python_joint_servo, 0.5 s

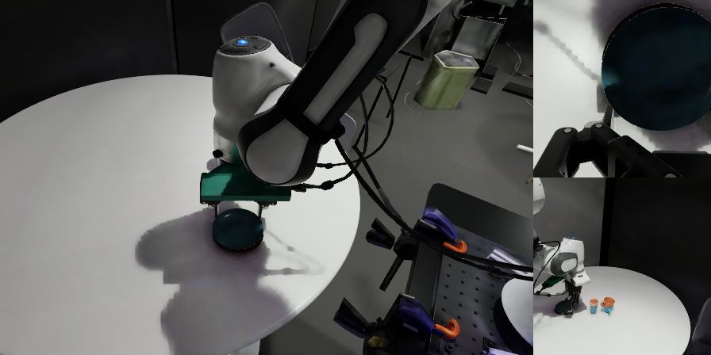R joints 5 32 1 -125 -2 157 67, 547 51 13, 0 -1 -100, 86 51 -1, 82. Camera 338 429 519, 28 -68 -68, -88 -46 10
arm.servo_j([0.088, 0.551, 0.012, -2.185, -0.027, 2.735, 1.162])
arm.gripper.move(0.082)

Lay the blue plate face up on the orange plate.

arm.servo_j([0.071, 0.553, 0.027, -2.185, -0.020, 2.736, 1.139])
